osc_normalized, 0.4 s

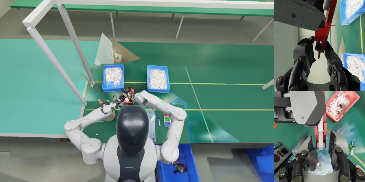R 502 22 332, 39 41 -83, 71 -70 -2, 36. L 545 68 333, 72 -70 1, 5 3 -100, 19. Camera -108 -20 1408, 55 -1 -84, 2 -100 2

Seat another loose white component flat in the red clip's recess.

[0.015, 0.009, 0.008, 0.017, -0.016, -0.002, 0.40, 0.000, 0.000, 0.000, 0.000, 0.000, 0.000, 0.90]
